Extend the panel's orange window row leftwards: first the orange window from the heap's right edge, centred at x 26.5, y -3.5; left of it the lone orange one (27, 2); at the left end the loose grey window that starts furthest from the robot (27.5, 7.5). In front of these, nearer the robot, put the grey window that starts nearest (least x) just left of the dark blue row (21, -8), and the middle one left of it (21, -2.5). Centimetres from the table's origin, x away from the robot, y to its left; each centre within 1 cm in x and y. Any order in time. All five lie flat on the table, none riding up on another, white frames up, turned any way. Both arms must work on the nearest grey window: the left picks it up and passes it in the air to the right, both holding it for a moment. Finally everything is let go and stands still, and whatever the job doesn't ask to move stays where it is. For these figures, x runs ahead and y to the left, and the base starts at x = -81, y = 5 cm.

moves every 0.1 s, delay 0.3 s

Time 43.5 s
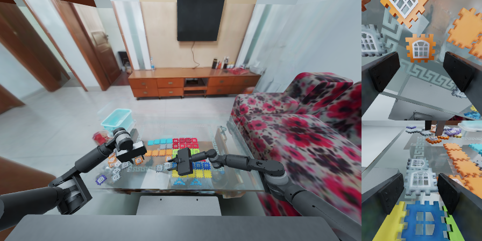C544 R481679323414552497496499600049e593605289 L427677331501600501589499545066e386616279 E500545

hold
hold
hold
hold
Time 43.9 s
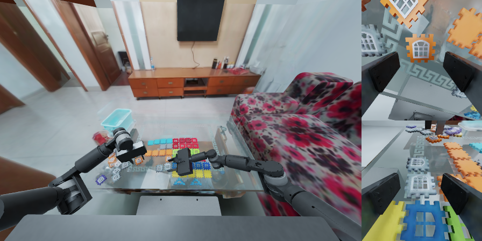C544 R480680323414552497496499600061e592605289 L427677331501600501589499545066e386616279 E500545

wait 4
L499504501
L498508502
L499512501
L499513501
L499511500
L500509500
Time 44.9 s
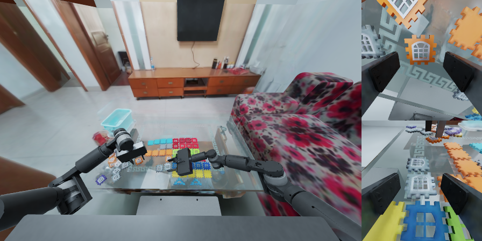C544 R480680323414552497496499600061e592605289 L427680331501600501589499545066e386617279 E500545

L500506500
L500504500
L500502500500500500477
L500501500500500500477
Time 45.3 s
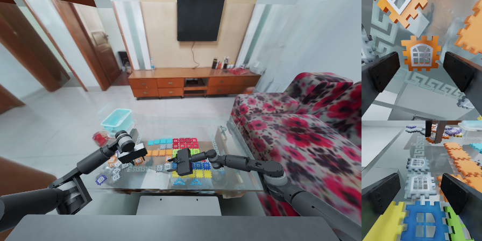C544 R480680323414552497496499600061e592605289 L426684331501600501589499545066e386617278 E500545

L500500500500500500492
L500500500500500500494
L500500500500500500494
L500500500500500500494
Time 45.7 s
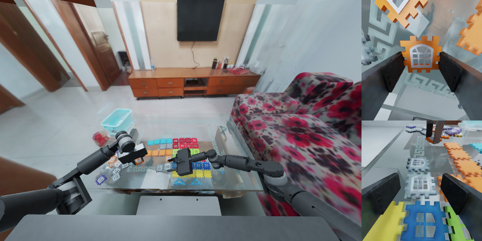C544 R480680323414552497496499600061e592605289 L426685331501600501589499545049e386617277 E500545

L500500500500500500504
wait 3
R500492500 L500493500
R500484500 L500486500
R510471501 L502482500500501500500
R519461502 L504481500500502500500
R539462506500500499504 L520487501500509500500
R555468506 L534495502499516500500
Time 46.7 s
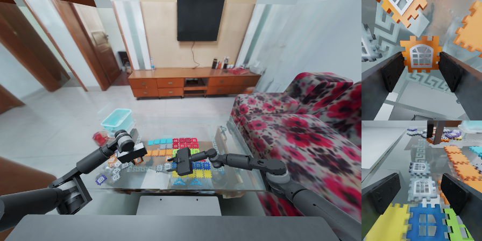C544 R481675321414551496495500600061e597602291 L426681331500600500590500544049e387617278 E500545

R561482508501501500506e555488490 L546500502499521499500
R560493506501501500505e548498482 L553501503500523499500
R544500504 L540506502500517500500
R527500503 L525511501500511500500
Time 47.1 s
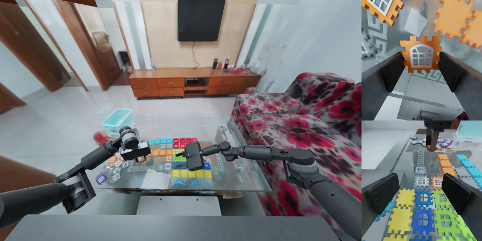C544 R498660323414551496495500600066e616592294 L436677331500600499596500529049e392614283 E500545

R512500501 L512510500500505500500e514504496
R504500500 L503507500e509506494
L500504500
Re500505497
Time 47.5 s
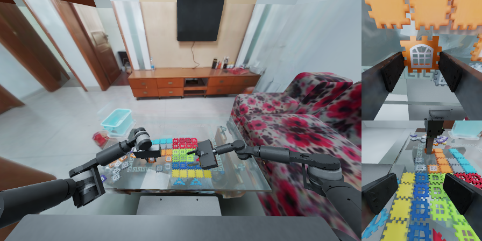C544 R514659325415552497496500600068e628591289 L451680332500600499600500506049e401612287 E500545

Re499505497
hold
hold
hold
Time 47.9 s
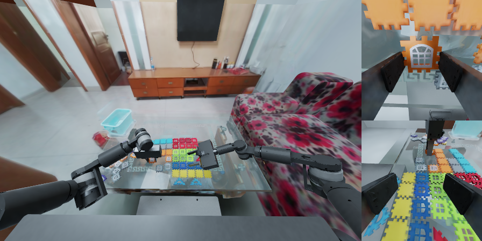C544 R514659325415552497496499600068e629591288 L451681332500600499600500506049e403613286 E500545

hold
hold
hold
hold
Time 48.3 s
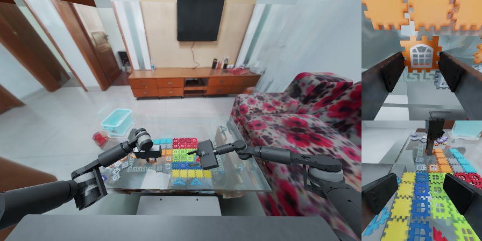C544 R514659325415552497496499600068e629592288 L451681332500600499600500506049e403613286 E500545

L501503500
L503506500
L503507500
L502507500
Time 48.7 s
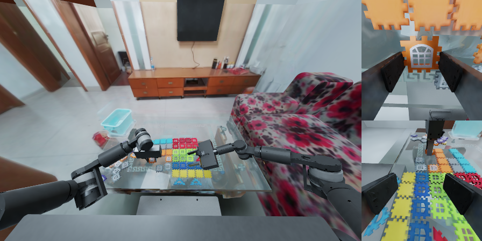C544 R514659325415552497496499600068e629592288 L451681332500600499600500506049e403613286 E500545

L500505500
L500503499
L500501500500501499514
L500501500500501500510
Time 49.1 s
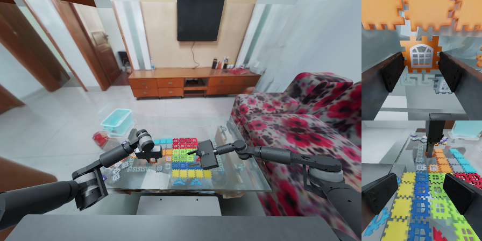C544 R514659325415552497496499600068e629592288 L452684332500600499600500506049e404614286 E500545

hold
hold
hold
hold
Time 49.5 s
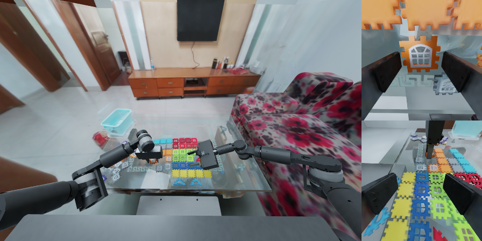C544 R514659325415552497496499600068e629592288 L452684332501600499600499505060e404614286 E500545

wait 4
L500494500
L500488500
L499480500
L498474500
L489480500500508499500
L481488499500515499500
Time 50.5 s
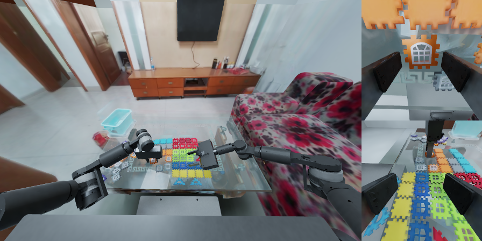C544 R514659325415552497496499600069e629592288 L452681332500600499600500505060e403613286 E500545

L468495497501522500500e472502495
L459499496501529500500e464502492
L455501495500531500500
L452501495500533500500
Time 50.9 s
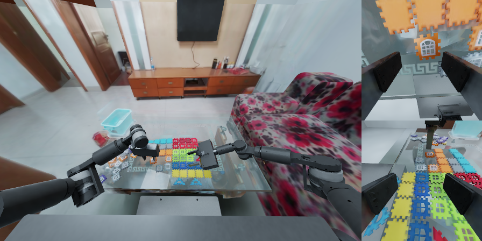C544 R514659325415552497496499600069e629592288 L446673331502600499599498488060e397612287 E500545

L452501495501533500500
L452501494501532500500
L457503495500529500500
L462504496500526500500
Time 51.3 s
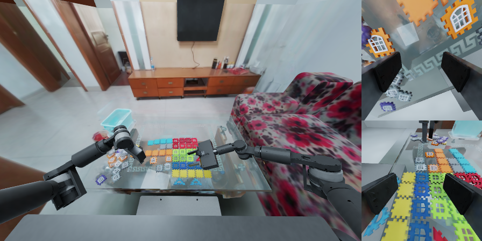C544 R514659325415552497496499600069e629592288 L427673330501600500582499442060e380610284 E500545

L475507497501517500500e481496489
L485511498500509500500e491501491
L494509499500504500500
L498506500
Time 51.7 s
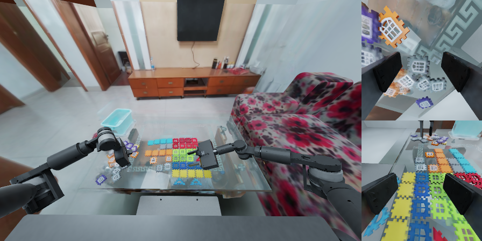C544 R514659325415552497496499600069e629592288 L410675328501600500551499414060e365605279 E500545

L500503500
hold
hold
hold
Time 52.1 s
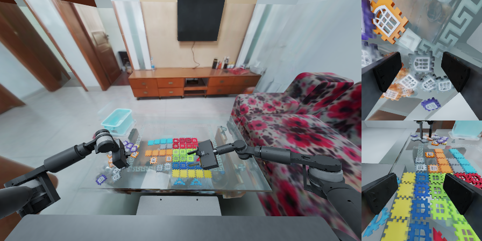C544 R514659325415552497496499600069e629592288 L408677328501600500546500411060e363605277 E500545

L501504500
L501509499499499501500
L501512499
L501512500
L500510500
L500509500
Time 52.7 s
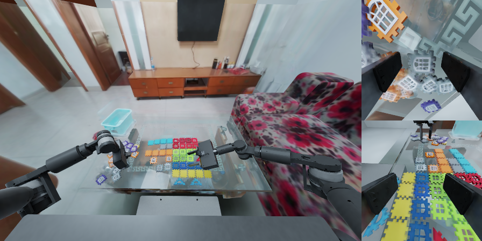C544 R514659325415552497496499600069e629592288 L407680327500600500547500412060e363606277 E500545

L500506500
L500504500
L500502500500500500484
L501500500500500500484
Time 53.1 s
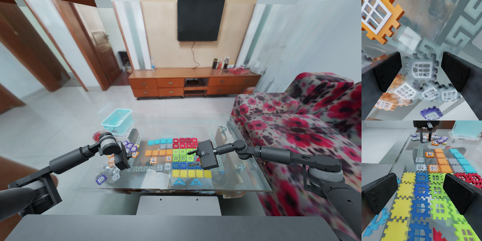C544 R514659325415552497496499600069e629592288 L407684327500600499547499412060e364607276 E500545

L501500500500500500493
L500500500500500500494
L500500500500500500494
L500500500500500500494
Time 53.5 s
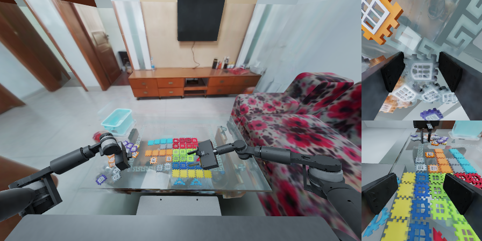C544 R514659325415552497496499600069e629592288 L407685327500600499547500412049e365607276 E500545

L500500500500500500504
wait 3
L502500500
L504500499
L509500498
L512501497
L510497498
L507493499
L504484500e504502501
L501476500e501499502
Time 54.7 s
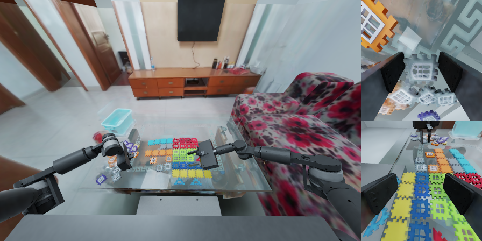C544 R514659325415552497496499600069e629592288 L411685327500600499547500412049e366608277 E500545

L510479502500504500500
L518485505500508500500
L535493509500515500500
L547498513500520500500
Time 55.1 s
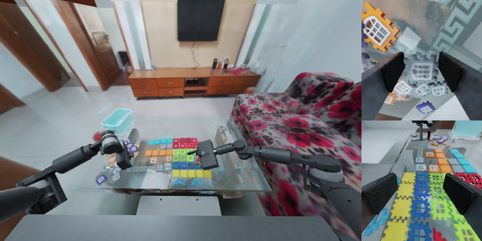C544 R514659325415552497496499600069e629592288 L413678326500600499546499411049e369608279 E500545

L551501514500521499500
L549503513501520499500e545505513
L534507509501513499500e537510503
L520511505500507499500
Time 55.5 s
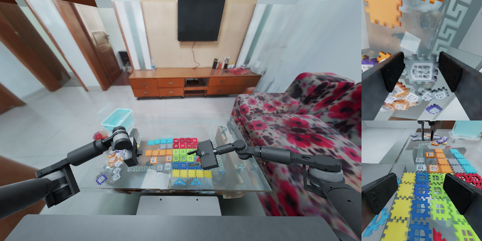C544 R514659325415552497496499600069e629592288 L428675330499600499524499403049e379607286 E500545

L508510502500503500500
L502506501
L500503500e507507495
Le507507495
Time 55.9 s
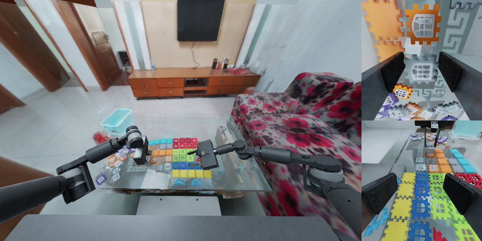C544 R514659325415552497496499600069e629592288 L440678334500600499507499400049e391609289 E500545

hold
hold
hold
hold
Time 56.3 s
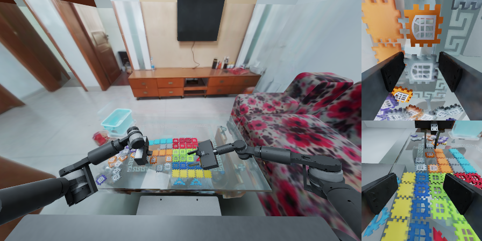C544 R514659325415552497496499600069e629592288 L441679334500600500507500400049e393611288 E500545

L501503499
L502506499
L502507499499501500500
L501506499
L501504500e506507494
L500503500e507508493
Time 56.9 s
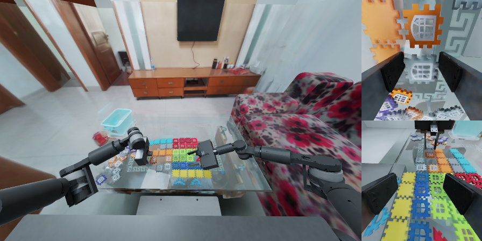C544 R514659325415552497496499600069e629592288 L441681334500600500506500400049e393611287 E500545

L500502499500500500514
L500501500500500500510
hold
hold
